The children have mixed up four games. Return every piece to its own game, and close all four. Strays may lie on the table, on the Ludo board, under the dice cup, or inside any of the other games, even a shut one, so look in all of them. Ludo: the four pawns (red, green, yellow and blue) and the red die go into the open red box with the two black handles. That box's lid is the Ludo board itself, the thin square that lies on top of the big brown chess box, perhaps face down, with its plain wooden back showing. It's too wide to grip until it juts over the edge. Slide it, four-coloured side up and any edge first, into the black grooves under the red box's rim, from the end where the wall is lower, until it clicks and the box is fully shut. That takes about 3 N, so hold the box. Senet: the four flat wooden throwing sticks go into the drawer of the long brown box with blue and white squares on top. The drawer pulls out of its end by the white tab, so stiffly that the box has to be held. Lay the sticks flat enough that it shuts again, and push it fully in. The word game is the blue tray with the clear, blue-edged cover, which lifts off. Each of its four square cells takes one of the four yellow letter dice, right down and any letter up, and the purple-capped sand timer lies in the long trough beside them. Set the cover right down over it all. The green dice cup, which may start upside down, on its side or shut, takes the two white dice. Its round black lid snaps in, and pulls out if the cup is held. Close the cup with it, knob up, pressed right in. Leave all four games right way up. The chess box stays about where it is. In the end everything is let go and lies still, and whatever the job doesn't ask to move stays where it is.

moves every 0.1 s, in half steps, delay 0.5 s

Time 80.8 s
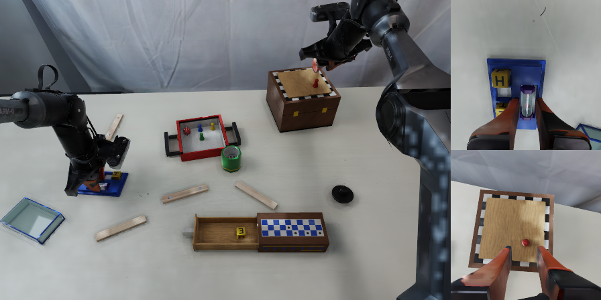C547 R557607414489588545598501522027 L419644355494600500493499400018

L553490477503466500500
L562492472503462500500
L549492479501470501500
L554492476503468500516
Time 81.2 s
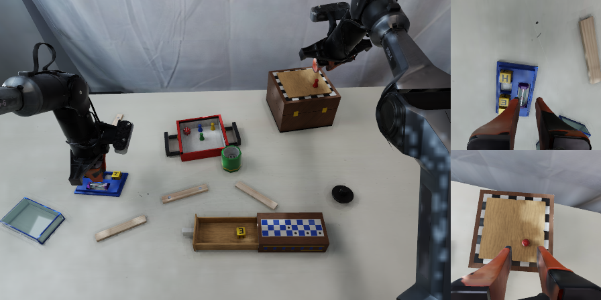C547 R557607414489588545598501522027 L426633353493600499506500400018

L562492472503464500516
L547492477503470500508
L554492476503468500500
L563490471503462500500
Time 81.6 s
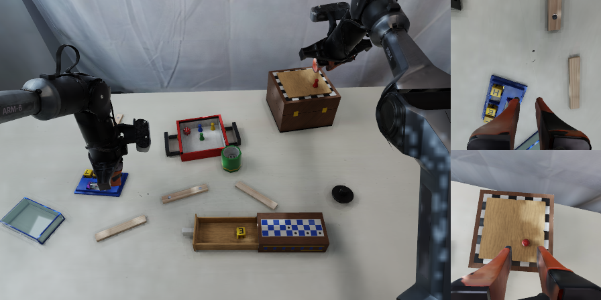C547 R557607414489588545598501522027 L436632349493600499526501403018

L549490479503468500500
L556490477504468499500
L566490476506464497500
L551490484504470499500
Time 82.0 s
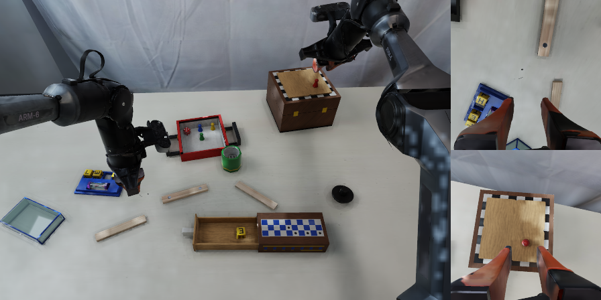C547 R557607414489588545598501522027 L446632345492600500542503409033

L557490482506468497500
L564492478506462497500
L576494472506454497500
L581494473507452496500
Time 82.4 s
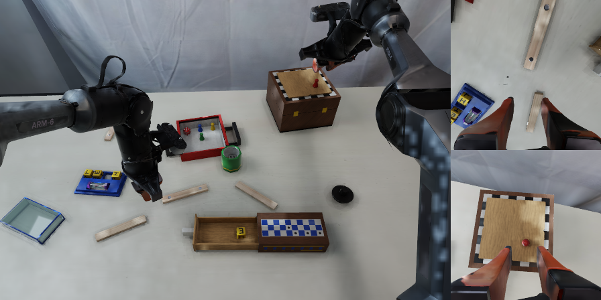C547 R557607414489588545598501522027 L454632340491600500558505419033

L581492473506452495500
L579492472507450493500
L577492474507450493500
L576494472506450492500
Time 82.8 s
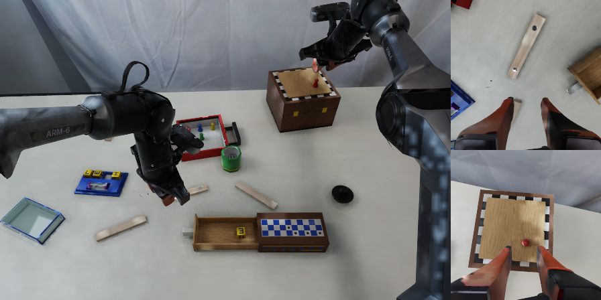C547 R557607414489588545598501522027 L465632336492600501573507432033

L574492474506452492500
L573492475506454492500
L550492483503468494500
L544492486503470494500
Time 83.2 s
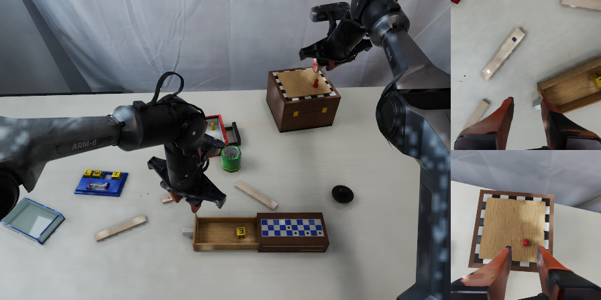C547 R557607414489588545598501522027 L478632331493600504588508454033

L540492487503472494500
L539492488503472494500
L531492490503480494500
L526492492502484496500
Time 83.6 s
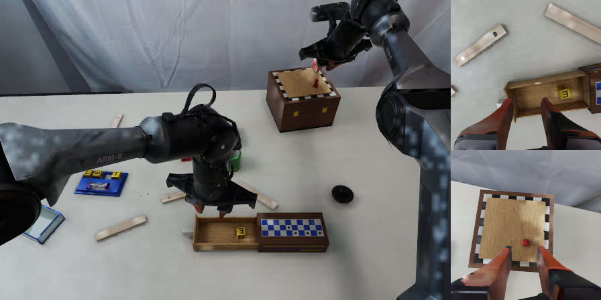C547 R557607414489588545598501522027 L490632326496600506597506478033

L523494495502486496500
L523494495502486496500
L521492494502488496500
L521492494502488496500
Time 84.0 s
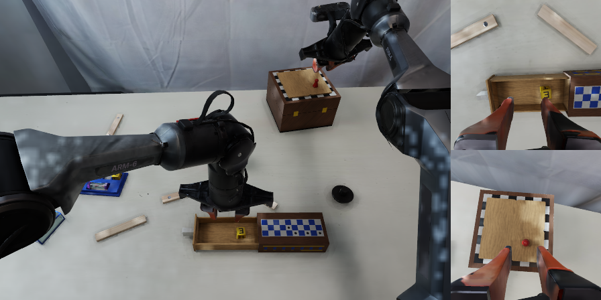C547 R557607414489588545598501522027 L497632324497600507600503494033

L521492494502488496500
L518492496500490497500
L513492499
L506492500
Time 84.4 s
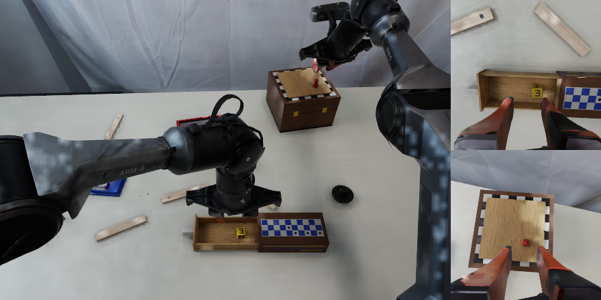C547 R557607414489588545598501522027 L500632322498600508600502502033

L503492500
L503494500
L503494500
L503494500
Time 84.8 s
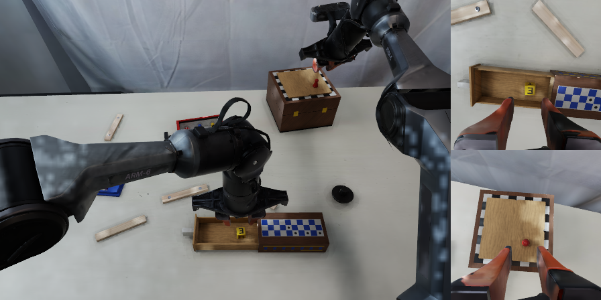C547 R557607414489588545598501522027 L503632321499600508600500508033

L503496500
hold
hold
hold
hold
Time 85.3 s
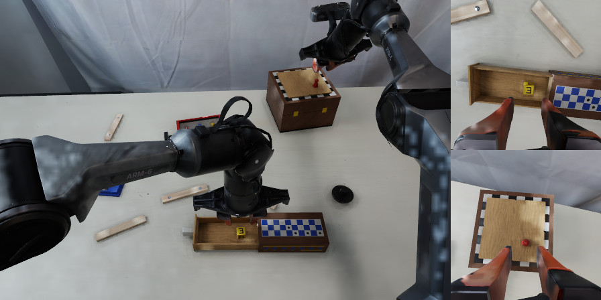C547 R557607414489588545598501522027 L504632321499600508600500509033

L500518500
L501536501
L500548503
L500550503
L501542501
L501526501
L501522501
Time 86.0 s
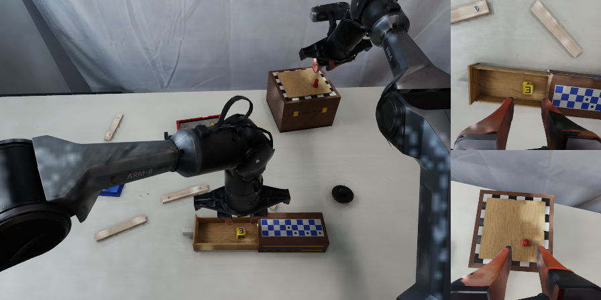C547 R557607414489588545598501522027 L504632321499600508600500509033

L501522501
L500524500
L499526501
L499524501
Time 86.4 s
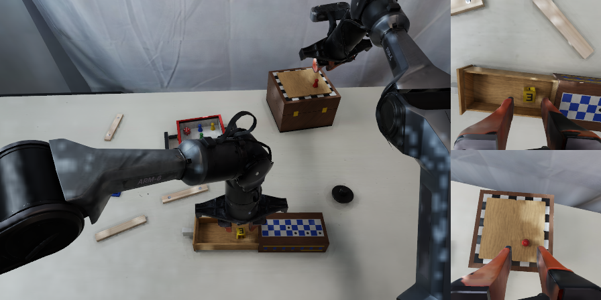C547 R557607414489588545598501522027 L503639321498600507600501509033

L499522501
L499516501
L499512501
L499508501
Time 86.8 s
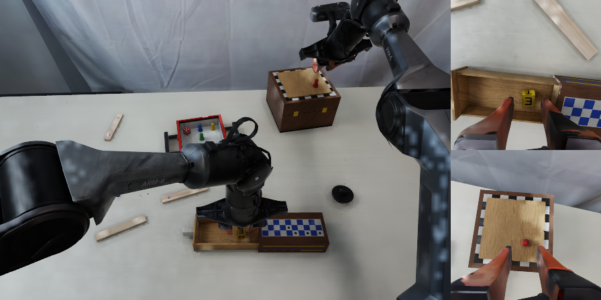C547 R557607414489588545598501522027 L504641321499600508600501509033

L499506501
L497506500
L497506500
L499506501
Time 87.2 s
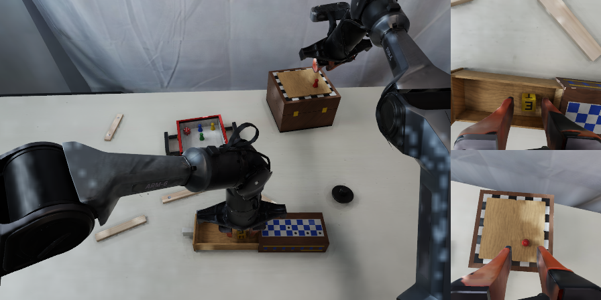C547 R557607414489588545598501522027 L504644321499600508600501509033

L500502500
hold
hold
hold
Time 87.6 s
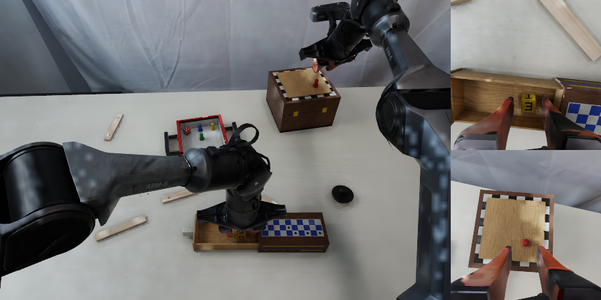C547 R557607414489588545598501522027 L504644321499600508600500509033

hold
L500500500501502499467
L500500500501502499467
L500498500501502499482
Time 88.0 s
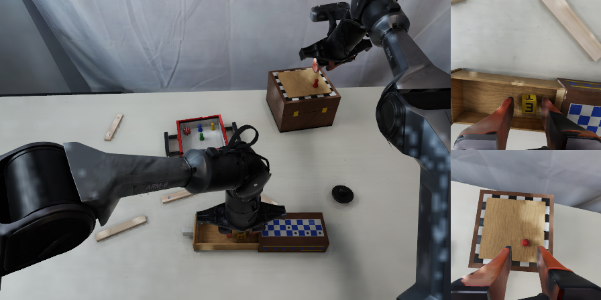C547 R557607414489588545598501522027 L504645321499600508600500509033

L501498501500502500484
L501498501500502500484
L500498500500502500484
hold
hold
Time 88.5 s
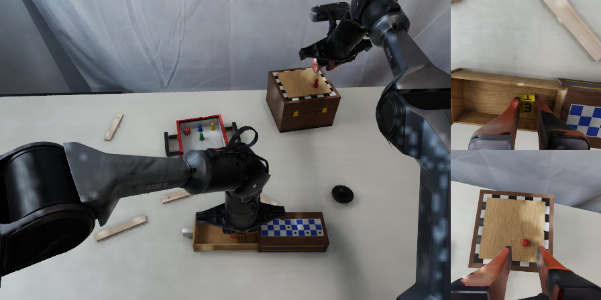C547 R557607414489588545598501522027 L503645321499600508600500509017

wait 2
L499464501
L496430501500498500490
L471430513499486501490
L444446525498474504490
L437470529497472506490
L425490535497464506490
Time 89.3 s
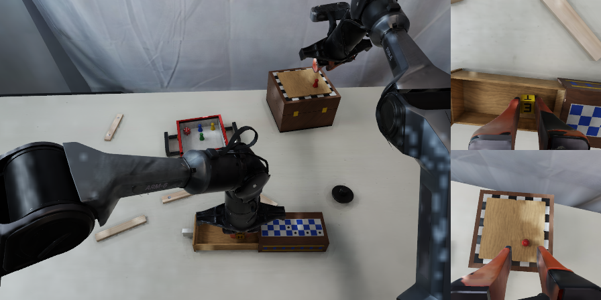C547 R557607414489588545598501522027 L503645321499600508600500508017

L418500536497462506490
L427502533497466506490
L427502536498464504490
L424502539498462504490
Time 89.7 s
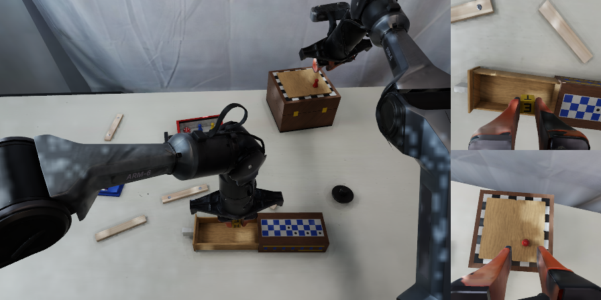C547 R557607414489588545598501522027 L500635323499600508599500514017

L433502534498466504490
L428502535500464503490
L423502537500460503490
L434502532500466503490
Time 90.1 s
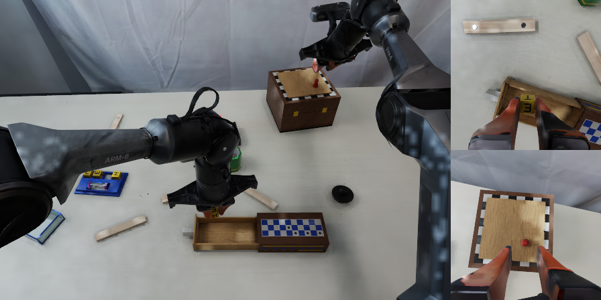C547 R557607414489588545598501522027 L489635328495600506595503531017

L431502535500464503490
L427502536501462501490
L438500531501466501490
L433500534501464501490
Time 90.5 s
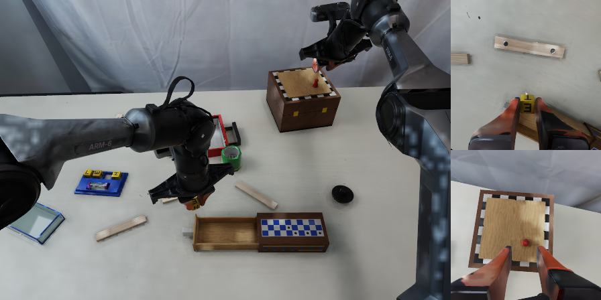C547 R557607414489588545598501522027 L479635333493600503588505548017

L427502536501462501490
L437502529501468501490
L434502532503466500490
L428502535503462500490
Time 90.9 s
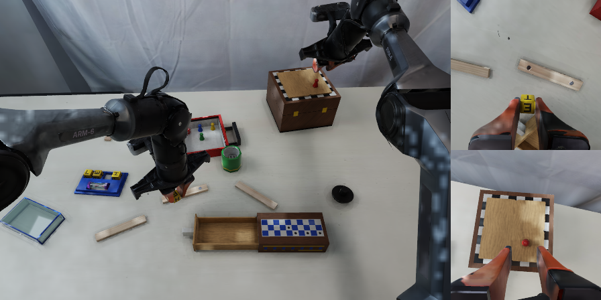C547 R557607414489588545598501522027 L469635338491600501577506564017

L437502529503466500490
L433502531503464500490
L428504535503462500490
L438504528503466500490
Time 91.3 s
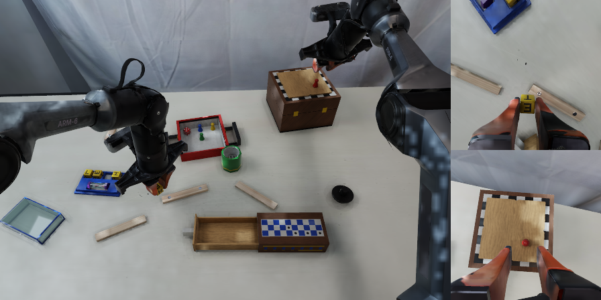C547 R557607414489588545598501522027 L459636343491600499564506576017

L434506532503464500490
L430506539504462502490
L438506534504468502490
L440506532504468502490
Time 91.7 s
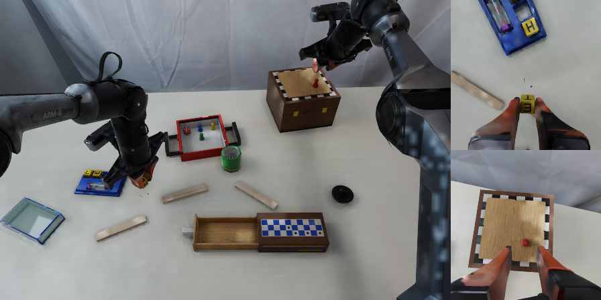C547 R557607414489588545598501522027 L450636348492600499550505587017

L444504531504470502490
L445504530506472500490
L451504527504476499490
L467504520503484500490
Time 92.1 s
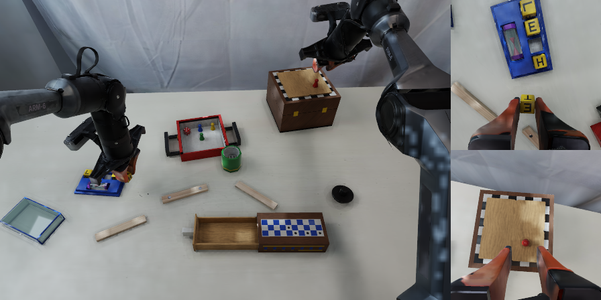C547 R557607414489588545598501522027 L440636353492600499533504594017

L476512515501488501490
L481518512501488501490
L483520511501488501490
L483520511501490501490
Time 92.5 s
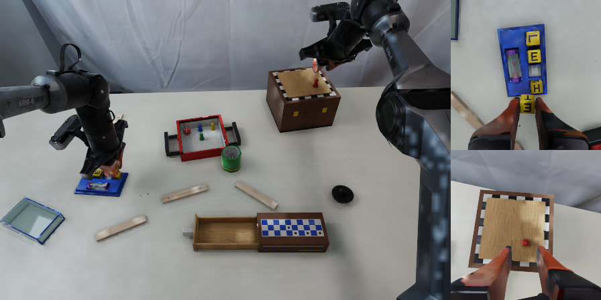C547 R557607414489588545598501522027 L432636357492600499519502598017

L481518509501492501490
L480520508501492501490
L479520506501490501490
L482518504500492500490
